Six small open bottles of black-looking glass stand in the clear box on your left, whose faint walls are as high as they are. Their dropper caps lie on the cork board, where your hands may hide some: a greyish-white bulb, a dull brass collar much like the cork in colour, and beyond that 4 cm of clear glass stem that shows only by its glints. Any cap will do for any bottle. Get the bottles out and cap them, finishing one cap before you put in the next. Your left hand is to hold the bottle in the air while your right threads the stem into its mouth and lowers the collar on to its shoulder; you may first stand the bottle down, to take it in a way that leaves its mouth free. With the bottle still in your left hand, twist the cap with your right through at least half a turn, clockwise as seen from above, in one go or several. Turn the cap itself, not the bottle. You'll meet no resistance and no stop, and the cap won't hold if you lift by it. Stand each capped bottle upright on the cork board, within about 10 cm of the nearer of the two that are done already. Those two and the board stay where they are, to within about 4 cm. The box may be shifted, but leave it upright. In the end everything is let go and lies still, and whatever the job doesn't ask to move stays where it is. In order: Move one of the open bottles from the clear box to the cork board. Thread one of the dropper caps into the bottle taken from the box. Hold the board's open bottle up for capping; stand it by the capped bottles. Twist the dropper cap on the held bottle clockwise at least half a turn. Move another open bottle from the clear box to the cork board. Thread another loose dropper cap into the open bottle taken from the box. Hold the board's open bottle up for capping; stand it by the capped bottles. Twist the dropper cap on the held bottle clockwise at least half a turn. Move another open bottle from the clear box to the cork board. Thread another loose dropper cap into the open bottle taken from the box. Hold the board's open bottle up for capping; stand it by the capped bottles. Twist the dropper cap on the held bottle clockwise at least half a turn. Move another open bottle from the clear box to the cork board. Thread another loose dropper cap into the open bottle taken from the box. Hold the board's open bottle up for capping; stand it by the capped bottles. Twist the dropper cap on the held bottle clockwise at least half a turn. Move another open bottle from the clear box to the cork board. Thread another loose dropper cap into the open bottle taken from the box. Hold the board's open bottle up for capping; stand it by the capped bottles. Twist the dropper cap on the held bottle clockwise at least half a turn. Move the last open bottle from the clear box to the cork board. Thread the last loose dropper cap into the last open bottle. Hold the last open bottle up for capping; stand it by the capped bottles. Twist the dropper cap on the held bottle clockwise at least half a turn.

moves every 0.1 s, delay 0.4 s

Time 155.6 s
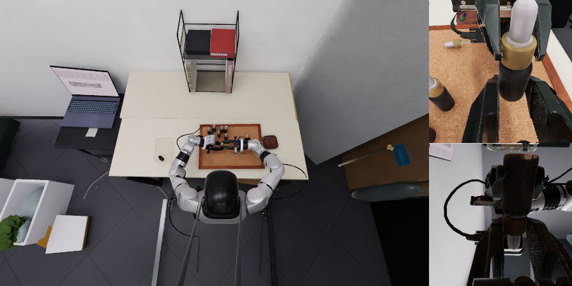C569 R500725335401511508492503400019e564700296 L504736332593537493492500400022e445716294

R501501499500521499490
R501502499500518499490e500494501
R501502499500512499490e498494504
R501503500500507499490
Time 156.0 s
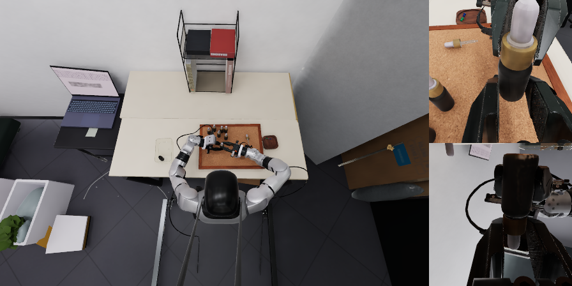C569 R501725336407509536464504407019e569697292 L504736332593537492492500400022e445716294

R501503500500502498523
R501503500500499497523
R500502500499494495518
R499495501500489496500 L499503501
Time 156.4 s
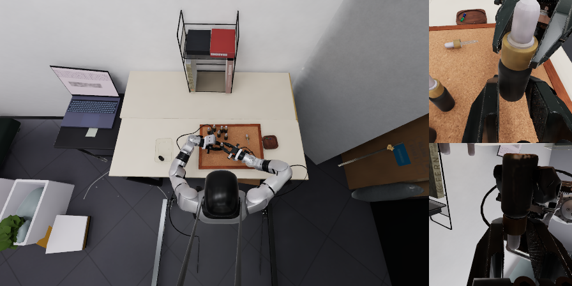C569 R501725336416509554446504416019e570695292 L504736332593537492492500400022e445716294

R499495503500484493500 L499503500
R500496503499482491500e493481507 L499503500
R500496502498480489500e490480509 L499503500
R501498501497480489500 L499503500
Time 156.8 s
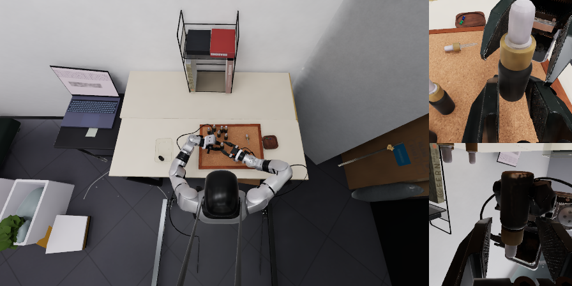C569 R501727336415514551449505414040e569694292 L505735332593536492491501400022e445716294

R501501500497480489500 L499503500
R500498501498480489500 L499502500
R499496502499480490500 L499502500
R499494503499480490500
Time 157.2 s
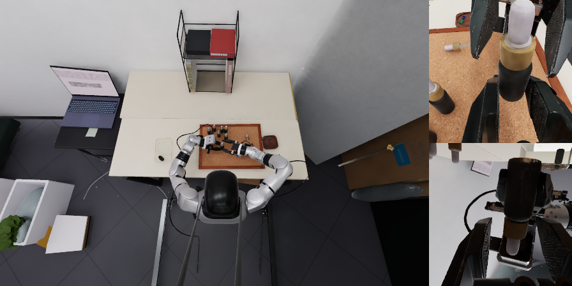C569 R501726336408525530471509405040e567688295 L505735332593536492491501400022e445716294

R500493503499480490500
R500492504499481490500
R501492503500482490500
R502492503500482491500
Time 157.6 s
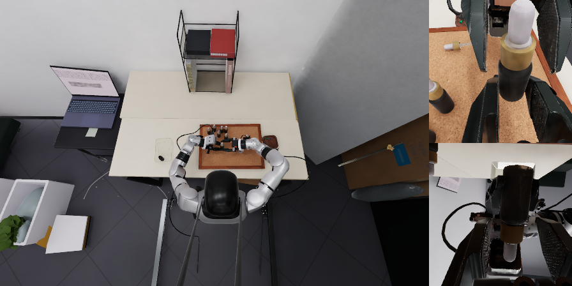C569 R500727334408539504498506400040e562686298 L504735332593537492491500400022e445716294

R503491503501485493492
R503491504501489495492
R503492504501495497495
R501493504
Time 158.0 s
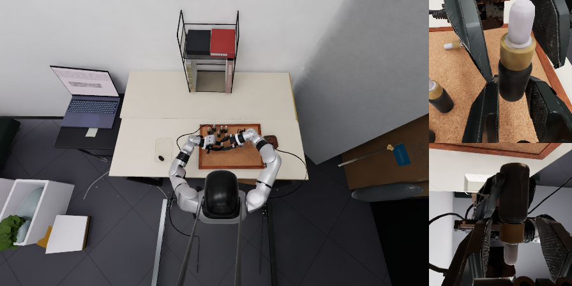C569 R499728333416551479524500403040e555687303 L504736332593537492491500400022e445716294

R501494503
R500494503
R499494503
R499494503
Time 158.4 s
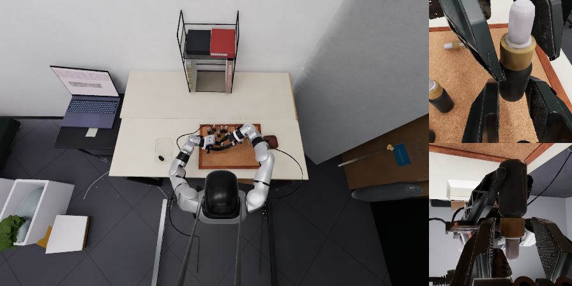C569 R500727333423556468537497407033e549688305 L504736332593537492491500400022e445716294

R499494503
R500496502
R500498501
hold
hold
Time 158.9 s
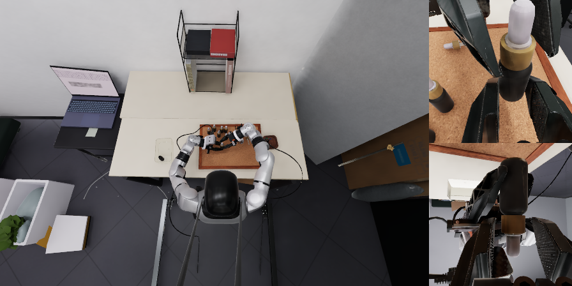C569 R500726334423556469537498407033e549688305 L504736332593537492491500400022e445716294

R500500500500500500476
R500500500500500500476
R500501500500503500487
R500501500500505500491
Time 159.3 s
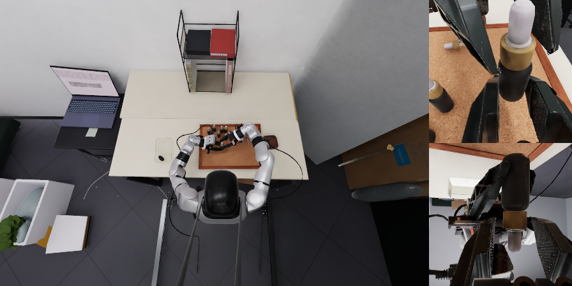C569 R500725334423556469537498407033e549688305 L504736332593537492491500400022e445716294

R499503499500511500491
R500505498500516499491
R499506498500520499490
R499507498499521499490
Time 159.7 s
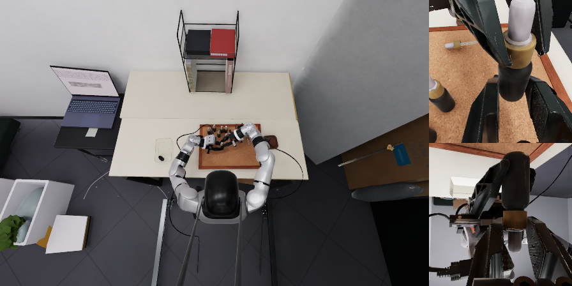C569 R500725334422555471535499406019e550687305 L504736332593537493492500400022e445716294

R499508497499522499490
R500508498499523499490
R500508497499523499490
R500508497499523499490
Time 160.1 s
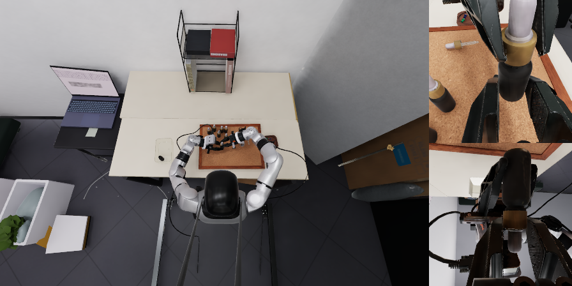C569 R500725335417555488515501401019e557681301 L504736333593537493492501400022e445716294

R500507497499524499490
R500506497499524499490
R500506497499524499490
R501506497498523500490
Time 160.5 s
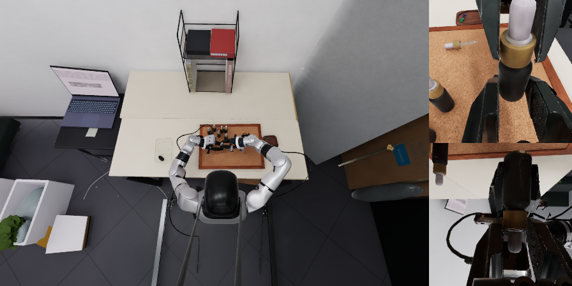C569 R500725335417554513486502401019e562677296 L504736332593537492491500400022e445716294

R501505497499523500490
R501504497499523500490
R501504497499524500490
R500503497499524500490
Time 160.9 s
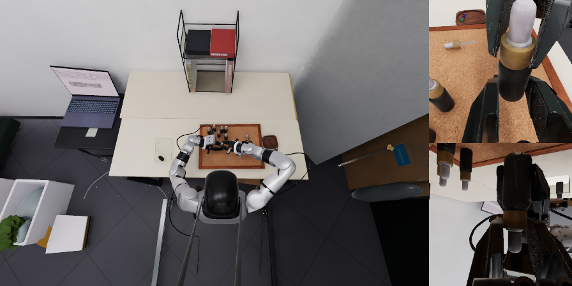C569 R501725336425554538457503410019e565674293 L504736332593537492491500400022e445716294

R500503497499524500490
R501503496499523500490
R501502496499522501490
R501502496499522501490
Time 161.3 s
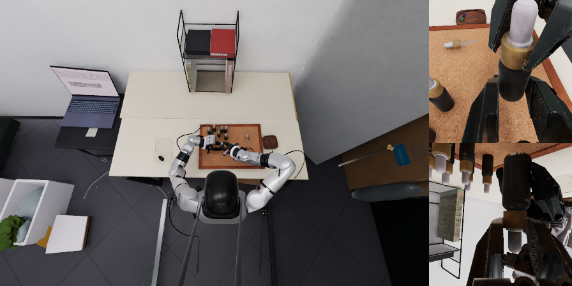C569 R501726337439554558433504426019e564674294 L504736332593537492492500400022e445716294

R501502496499517501490
R501501497500512501490
R500501497500504501523
R499501497499500501523e504507500
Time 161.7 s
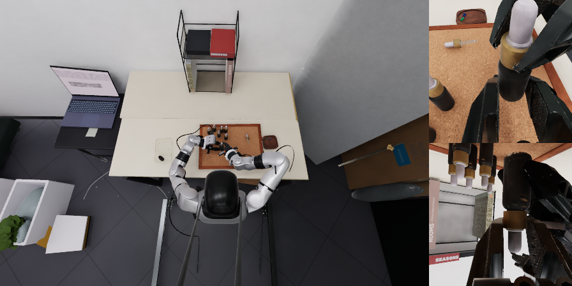C569 R502726337459553574414505449019e559676298 L504736332593537492492500400022e445716294

R499502496499492501515
R498501496499486500500
R496500496500479500500
R495502495499475500500
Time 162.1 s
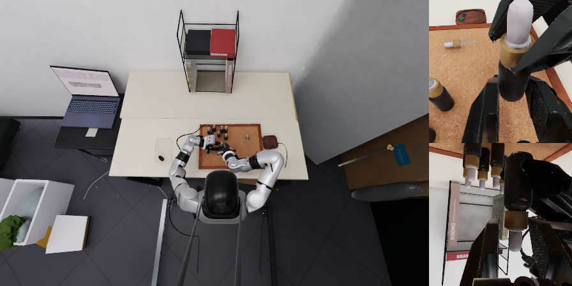C569 R503726337469553579408505461032e556678301 L504736332593537492492500400022e445716294

R495503495499474499500
R494503494499473499500
R494504494499473499500
R495503495499474499500
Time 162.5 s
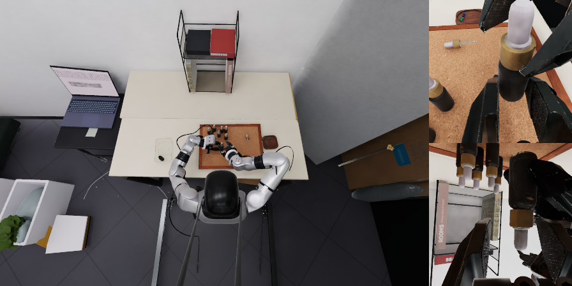C569 R504725337458553573415503448040e561677297 L504736332593537492491500400022e445716294

R496503495500474498500
R497502495500474498500
R498503496500474499500
R498502496500474499500
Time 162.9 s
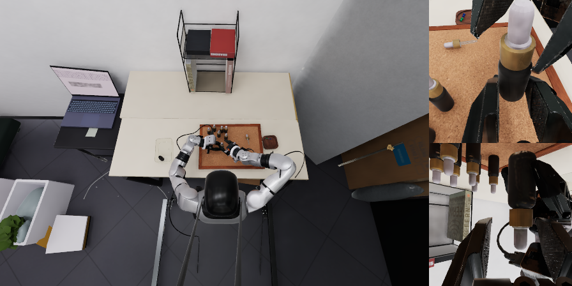C569 R502725337438554557434502425040e566675293 L504736332593537492491500400022e445716294

R498502496500474499500
R499502497500475499500
R499502497500475499500
R499500497500475500500
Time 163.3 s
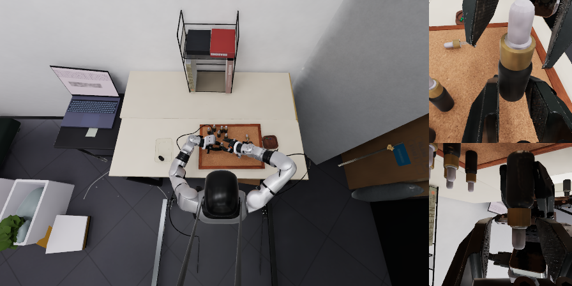C569 R501725337424555535459501409040e566675293 L504736332593537492491500400022e445716294

R499499496501477500500
R501499496501479500500
R501500496501485500500
R501501498501491500500
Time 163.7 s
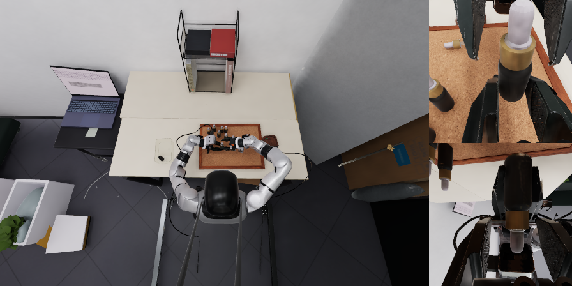C569 R500726336417555510488499401040e562678297 L504736332593537492491500400022e445716294

R500501498500495500493
R499502497500497500493
R499502498500498500472
R499502497500499500475
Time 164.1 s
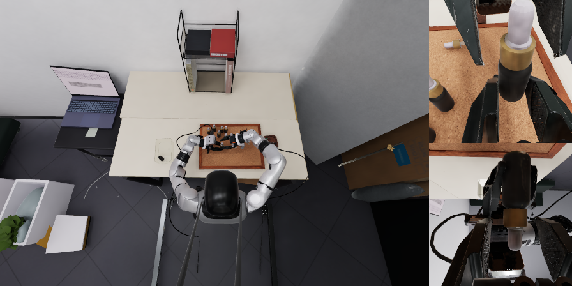C569 R500725335417555492509499400040e559681300 L504736332593537492491500400022e445716294

R500503498500502500487
R499503498500505499491
R499504498500512499491
R499505498499517499491
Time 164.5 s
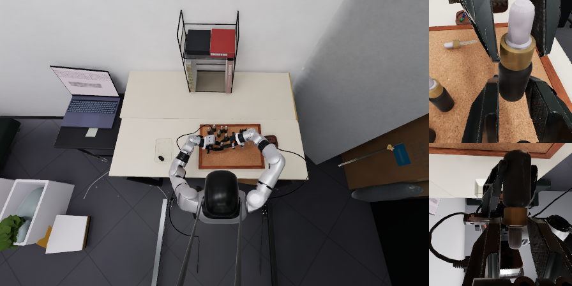C569 R500725335417554490512500401021e558681300 L504736332593537492492500400022e445716294

R499505498499520500490
R499506497499522500490
R500507497498523500490
R500507497498524499490e506491492
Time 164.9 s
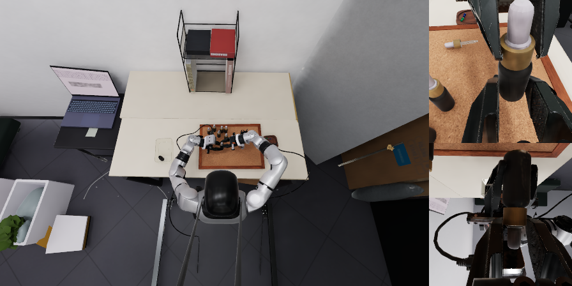C569 R500725335416554499502501400019e560680299 L504736332593537492492500400022e445716294

R500507497498524499490e504493494
R501507497498524500490
R501507497498524500490
R501507496498523499490
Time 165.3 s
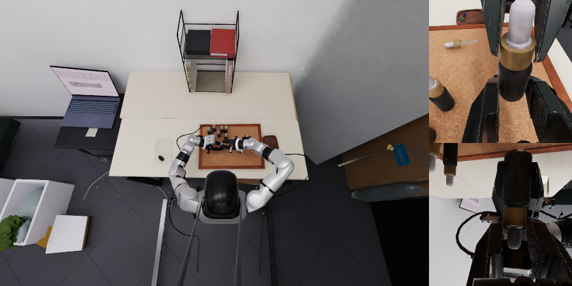C569 R500725336418553523475503403019e565677295 L504736332593537493492500400022e445716294

R501506496498523499490
R501506496498524499490
R501505496498524500490
R501505496498524500490
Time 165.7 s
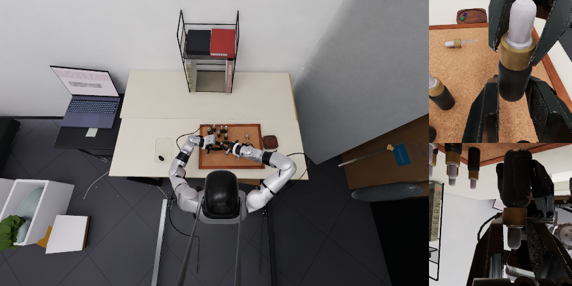C569 R501725336428552546448504415019e566675293 L504736333593537493492500400022e445716294

R502504496498523501490
R502504496498523501490
R502503496498519501490
R501503497498515500490
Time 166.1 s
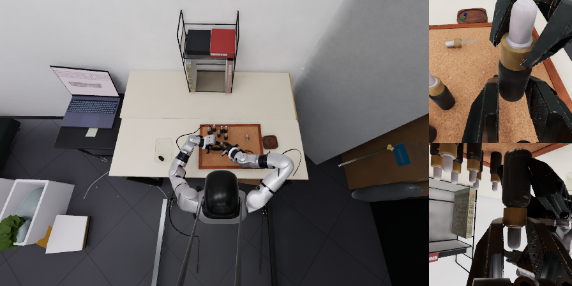C569 R501725337445552566425505434019e563676295 L504736333593537493492500400022e445716294

R501503497498508500490
R500503497499503500490e499508502
R499503496e502507501
R499503496
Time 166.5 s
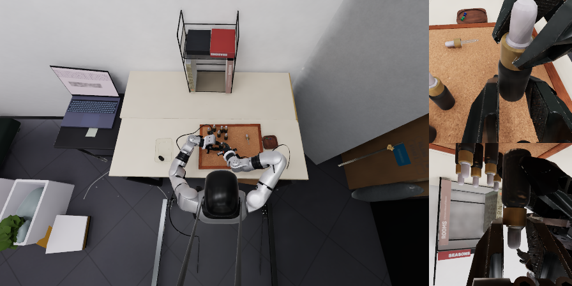C569 R502725337464551578410505456019e558679300 L504736333593537493492500400022e445716294

R499504496
R499504496
R499504497
R499503497
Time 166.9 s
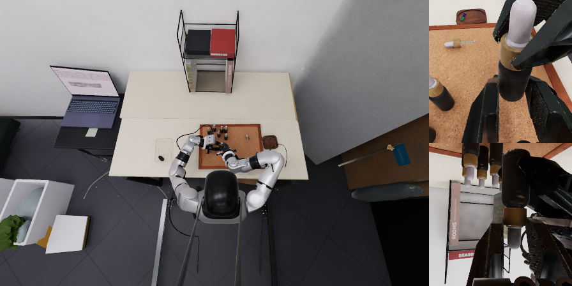C569 R503725337469551580408504462019e556681301 L504736332593537492492500400022e445716294

R500503497
R500503497499499500523
R499503497499499500523 L500499500501499500490
R500502496499500500515 L499501502
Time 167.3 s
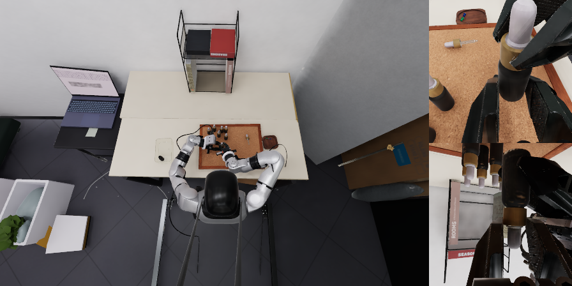C569 R503725337469551580408504462019e557681301 L504736332593537492492500400022e445716294

R500499496 L497503502
R503497490 L496504502498497501490
R506496483 L497504502499497500490
R509496479498501502500 L496505505499493500490
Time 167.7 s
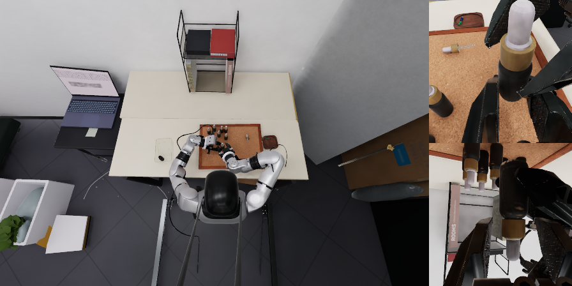C569 R503726336469552579408504461039e557681301 L505735332593536491490502401022e445716294

R510497478496502503500 L495506507500489500490
R510499487492505507517 L493508509500483501490
R509501495489507509517 L492509511500480501490
R510503503485510511509 L492509513500478501490
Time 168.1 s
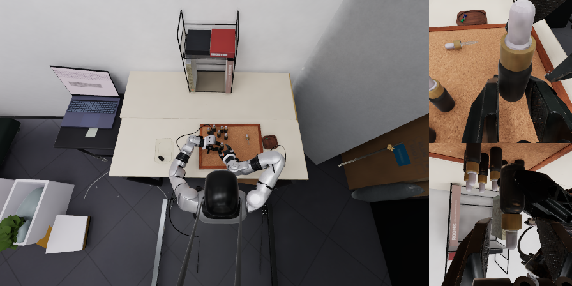C569 R504726332469553579408504461040e558681301 L504736332593537494493501400022e444717293

R509503505484510513500 L492508514500477501490
R509503507484511514500 L490509514500476501490
R508503508484511514500 L490509513500476501490
R508504508485512514500 L493510514500479501490
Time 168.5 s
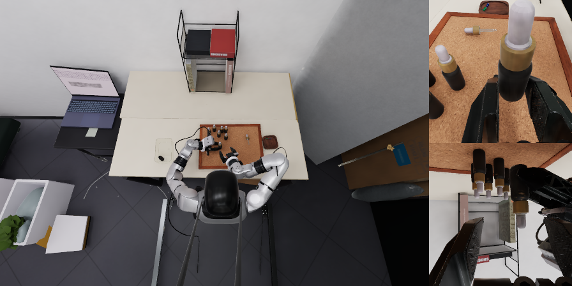C569 R508725328470557576406493468056e562681298 L502740336592538513514500401022e441719288

R509504509486512515500e512507490 L498511514500482501490
R509504509488513516500e512509490 L507514515500488501490
R508501510489513517500 L513518516501493501490
R507499510490512517500 L514523515501497502490
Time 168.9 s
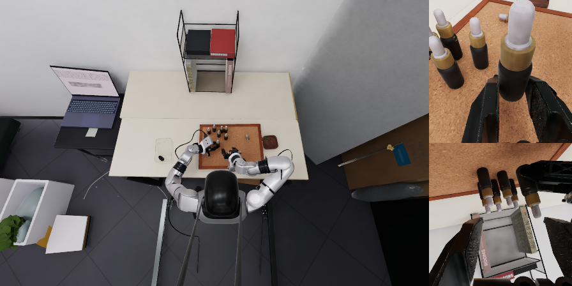C569 R511727330469566568405473483056e567680294 L499744340583540539542499409022e440723283

R509500511489513517500 L513524512501499503490
R509501510490513516500 L509521507501500503490
R508501510490514516500 L505518504
R509500510491515517500 L502513501
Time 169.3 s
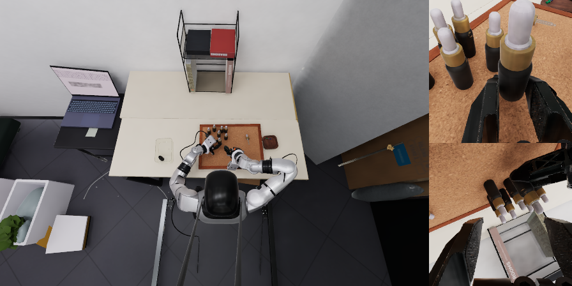C569 R514729332465570562411454502056e570682291 L502748346578539549554497416022e444726283

R510500512492516517500 L502508500
R510500512493516517500 L503504499501502502514
R509499512494516517500 L503503498501502502512
R510499512494516517500 L501501497501502502509
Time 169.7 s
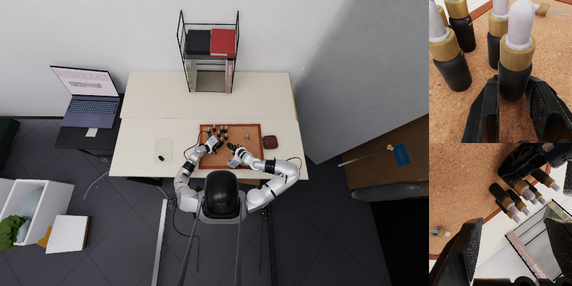C569 R517731334461571559423440522056e573683288 L505755349577539551556498417022e449727285

R510499512493516517500 L499501495
R511499512493516517500 L493497491
R511499512494517517500 L488493487
R511499512494517516500 L484485484
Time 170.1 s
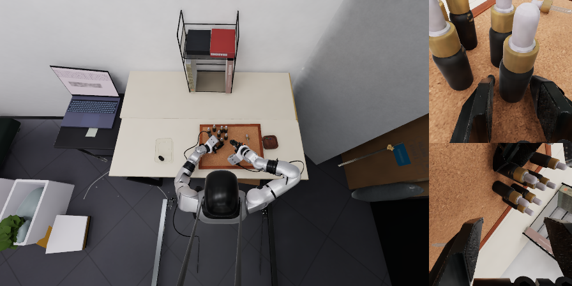C569 R519732337458568560442429541056e574685286 L505755349576539551556498417032e449727285

R511498512495518515500 L484477483
R511498512495518515500 L480475483499497499500
R510499511494518515500e502511498 L477476484498494499500
R510499512494518515500e501512499 L472481485497488500500
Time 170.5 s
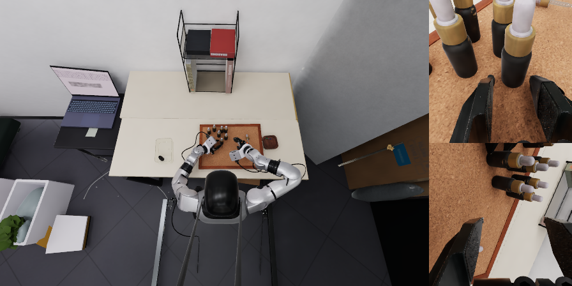C569 R522733340456565562466424556056e575687285 L500754347576541551556500417032e445727283

R510496513496519515500 L468484488497485501500
R511496514496519515500 L465488488496483501533
R511499512495519515500 L463488489496482501533
R511501511495519514500 L462488489496481501520
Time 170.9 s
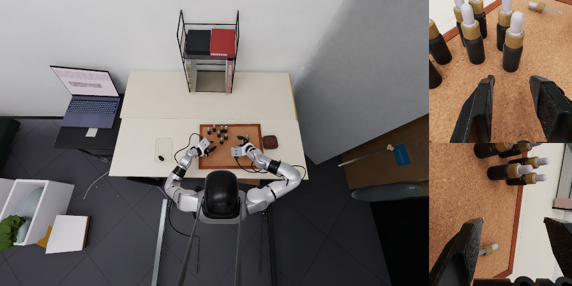C569 R526735343459563565492426567056e576690284 L491747342573542554560499420032e437725277

R510502510494519514500 L461488489496481502500
R510503510494519513500 L460489489495481502500
R511503510493520513500 L459490488495481502500
R511503510493520512500 L459491488495481502500
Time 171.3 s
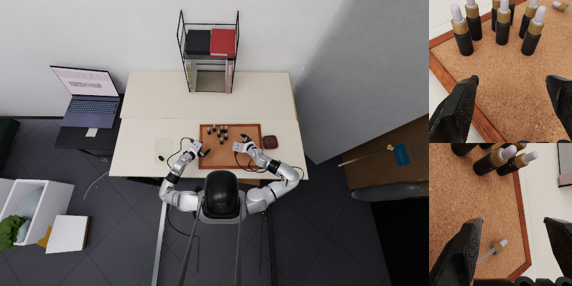C569 R528735346463561570520431570056e576693284 L479743338559546566576495435063e432724269

R511504510493520512500 L459492487495481502500e501503489
R511504510493520512500 L459495487495480502500e502503490
R512504509493520513500 L458499486494480502500
R512504509493520512500 L457503486493481503500
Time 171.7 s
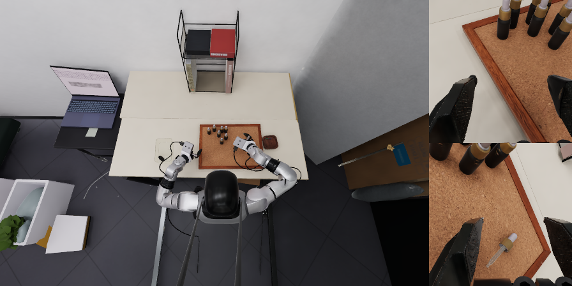C569 R531738349470561573545442568056e575697286 L465738335542550576589494455064e430723263

R511504509492520512500 L458504486493481502500
R510504508491519512500 L457507485493480501500
R511504508491519512500 L456508485493480501500e493491483
R511504508491519512500 L456508485493480501500e492489483
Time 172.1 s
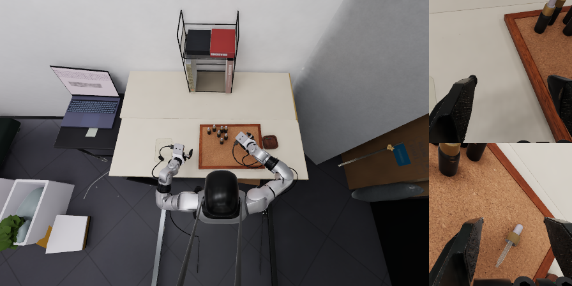C569 R534740352478564574568456559056e572701288 L451735332522555581597494477064e430723260

R510504508490519511500 L457506487494480501500
R509503508490518511500 L460505488495480501500
R508502507492516510500 L462506488495482502500
R508501505494513508500 L470506489495486501500
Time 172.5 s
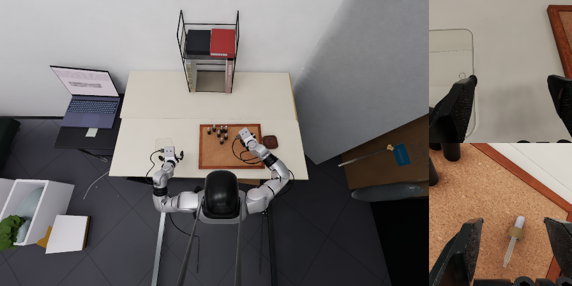C569 R537743355486569571585472545056e570703290 L437737328502561579600495501064e429722256

R505500504495510507500 L474505490496489501500
R503498504496508506500 L478505491496490501500
R502498504497507505500 L480505491496491502500
R501498503497506505500 L483504492496493502500
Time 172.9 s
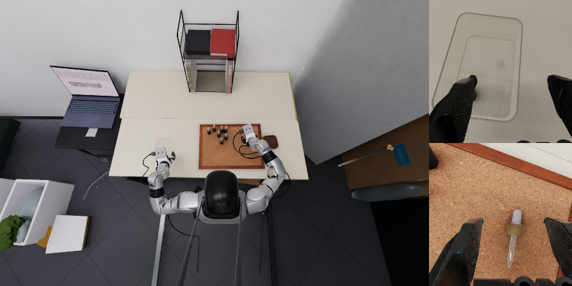C569 R540746357491576565595486529056e566705293 L424738325485564575597496522064e427720254

R501498503498505504500 L485504493497494501500
R500497503499504503500 L488504494497495501500
R500496503499503503500 L488504494497495501500
R499496503499503504500 L488504494497495501500
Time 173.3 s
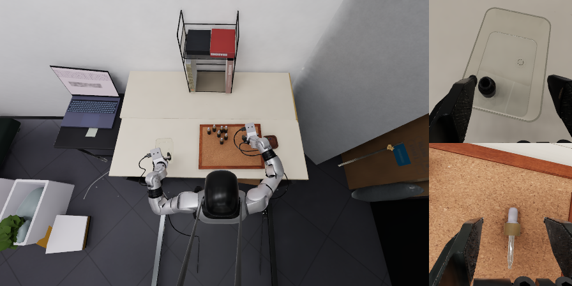C569 R542747358494579561598493519056e565705294 L418738323477566572595498532064e427719254

R500496503499503504500 L488504494497495501500
R498496502499502503500 L491503495498496501500
R498495502e497502502 L494502496498497501500
R497495502 L495502496
